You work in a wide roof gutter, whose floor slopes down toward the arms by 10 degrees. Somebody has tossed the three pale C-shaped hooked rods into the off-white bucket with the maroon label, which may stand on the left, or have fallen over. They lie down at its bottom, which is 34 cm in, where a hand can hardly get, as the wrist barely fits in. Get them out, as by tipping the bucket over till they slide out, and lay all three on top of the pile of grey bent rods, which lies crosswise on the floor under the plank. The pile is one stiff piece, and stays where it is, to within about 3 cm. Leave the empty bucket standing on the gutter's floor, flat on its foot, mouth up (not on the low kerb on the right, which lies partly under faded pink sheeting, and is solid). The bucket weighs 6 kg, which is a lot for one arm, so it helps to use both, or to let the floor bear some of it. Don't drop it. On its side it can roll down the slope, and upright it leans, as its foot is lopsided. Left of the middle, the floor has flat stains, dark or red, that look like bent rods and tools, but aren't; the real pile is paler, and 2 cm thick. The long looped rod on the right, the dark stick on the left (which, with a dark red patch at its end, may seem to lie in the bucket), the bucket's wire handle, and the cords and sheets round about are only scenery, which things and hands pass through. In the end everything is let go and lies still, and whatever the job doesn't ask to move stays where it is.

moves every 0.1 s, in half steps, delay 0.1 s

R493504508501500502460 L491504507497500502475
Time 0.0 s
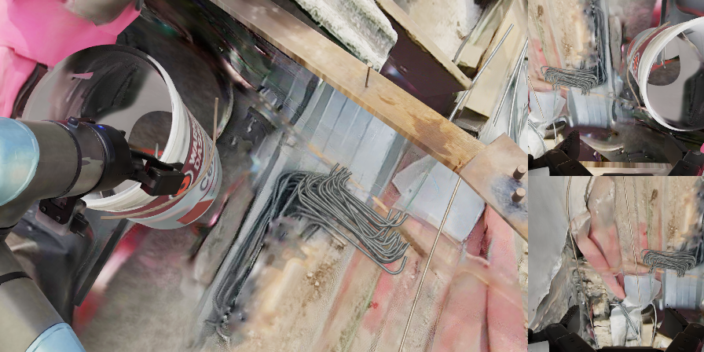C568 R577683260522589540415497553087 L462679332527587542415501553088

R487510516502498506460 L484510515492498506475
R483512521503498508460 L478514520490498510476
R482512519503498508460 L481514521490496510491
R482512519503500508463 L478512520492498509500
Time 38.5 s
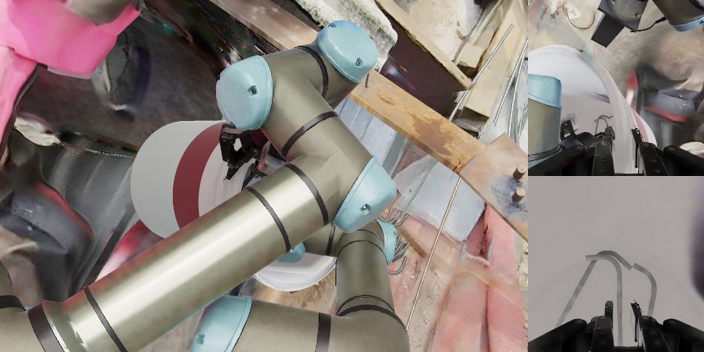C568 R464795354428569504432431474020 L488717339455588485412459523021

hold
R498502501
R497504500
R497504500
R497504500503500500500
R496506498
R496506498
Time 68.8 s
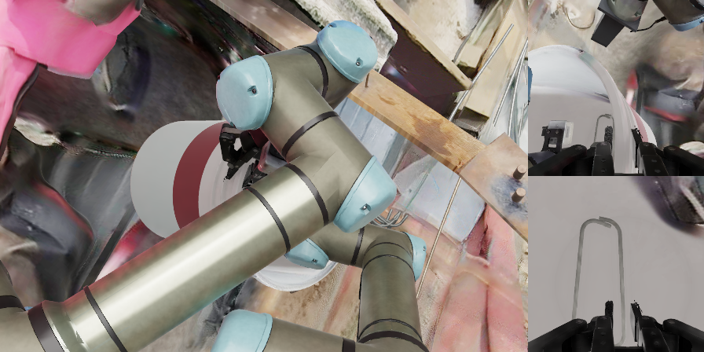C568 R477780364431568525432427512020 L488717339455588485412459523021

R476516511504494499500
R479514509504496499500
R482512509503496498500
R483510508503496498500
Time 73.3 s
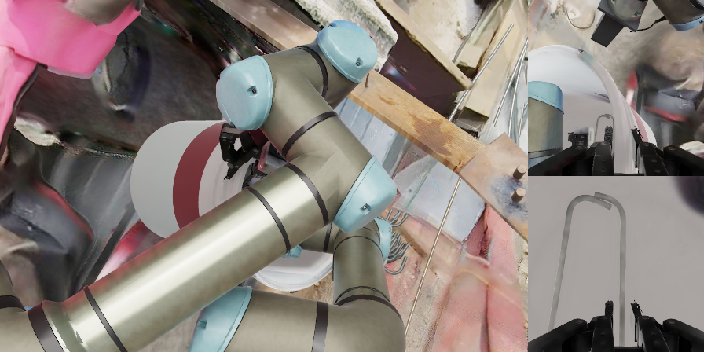C568 R465791371431568525431428508020 L488717339455588485412459523021

R497504502
R497504502
R496504501
R496504501
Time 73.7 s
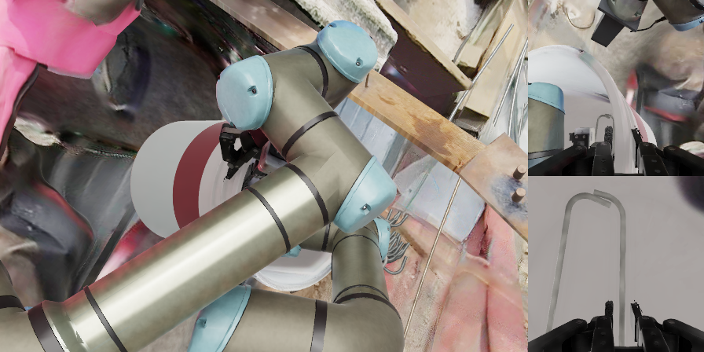C568 R464792371431568525431428508020 L488717339455588485412459523021

R497504502
hold
R498504501
hold
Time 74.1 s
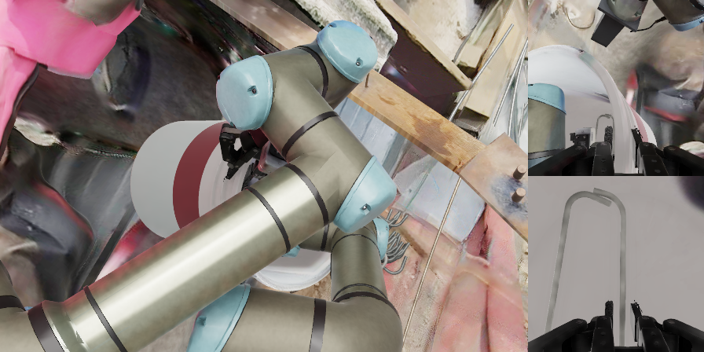C568 R464792371431568525431428508020 L488717339455588485412459523021

hold
R497502500
hold
hold
hold
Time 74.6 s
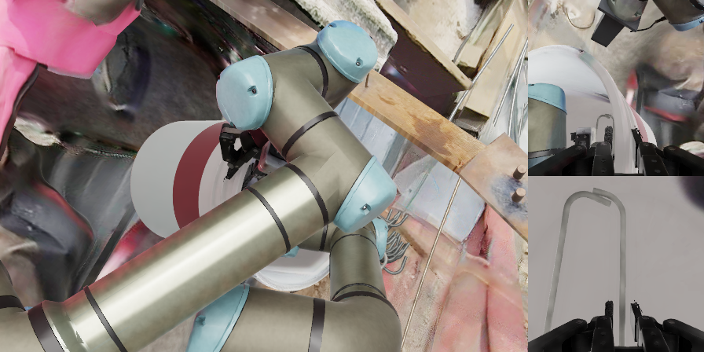C568 R463793371431568524431428508020 L488717339455588485412459523021

R498502501
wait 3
R498500501
R498502501
hold
R500500500
hold
R502498499
R502498496
R502496496
R503496498
R503496500
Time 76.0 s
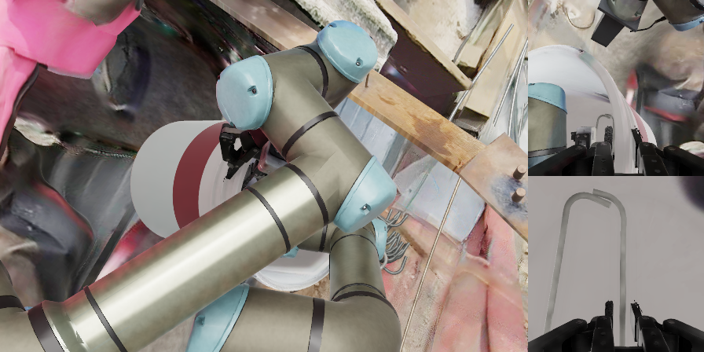C568 R463793371431568524431428508020 L488717339455588485412459523021

hold
R500498500500500500495
R498500501500500500495
R498500501500500500495
hold
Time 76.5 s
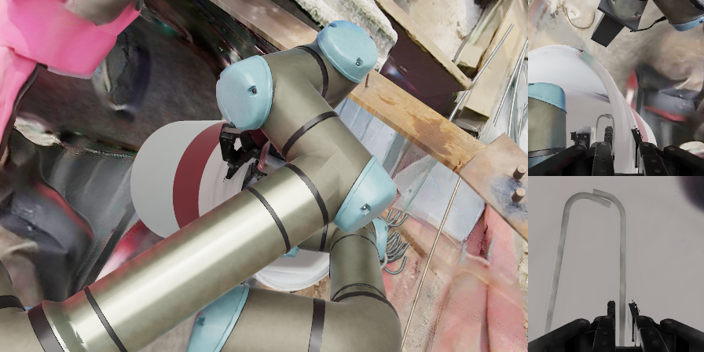C568 R463793371431568524431428508015 L488717339455588485412459523021

hold
hold
R500500500500500500485
R500502500500500500485
R500502500500500500485
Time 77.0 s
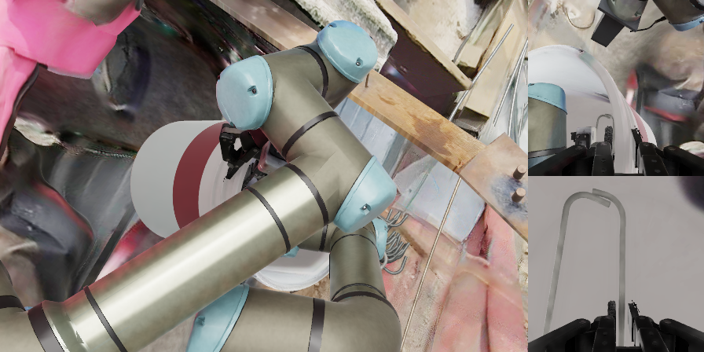C568 R463793371431568524431428508006 L488717339455588485412459523021

R500500500500500500494
R500500500500500500495
R502500499500500500495
R503496498
R505494496
R514486492
R520480489
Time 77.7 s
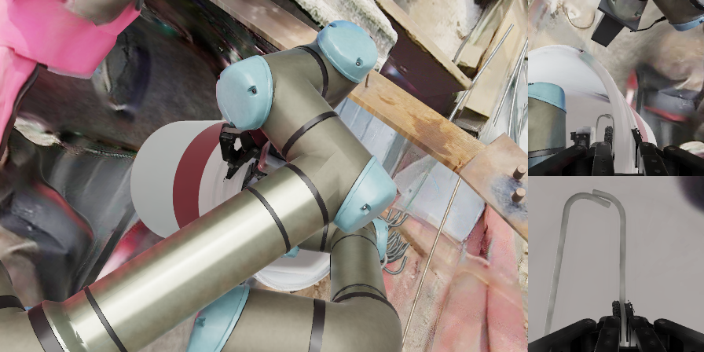C568 R464792371431568525431428508006 L488717339455588485412459523021

R526472485
R528468483
R534464481
R536462481
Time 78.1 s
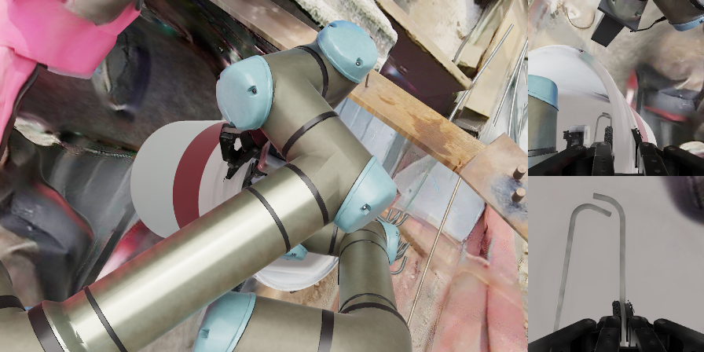C568 R469787368431568524431428508006 L488717339455588485412459523021

R524474489
R511488494
hold
hold
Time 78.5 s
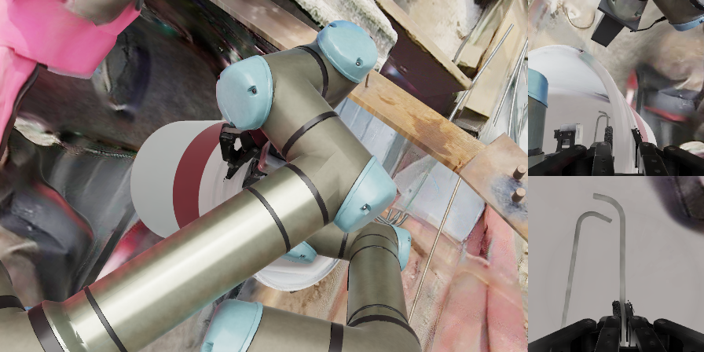C568 R472784366431568524431428508006 L488717339455588485412459523021

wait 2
R510482497494510502495
R522466493488520504495
R533454490482528506495
R533458487482526506495
R534460485481526505495
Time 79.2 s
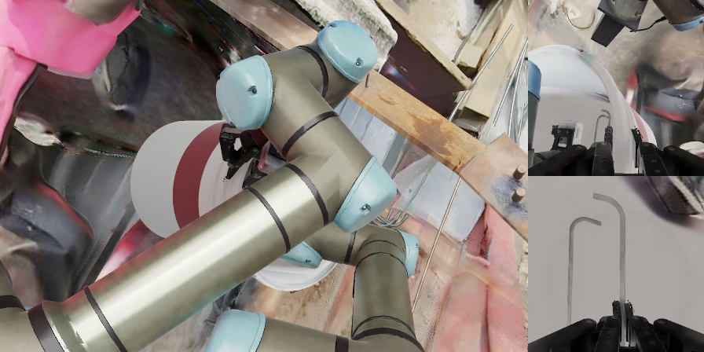C568 R476778365432568527435427522006 L488717339455588485412459523021

R536464484482526504495
R540466483482528504495
R541466481482528504495
R542466479482530504495
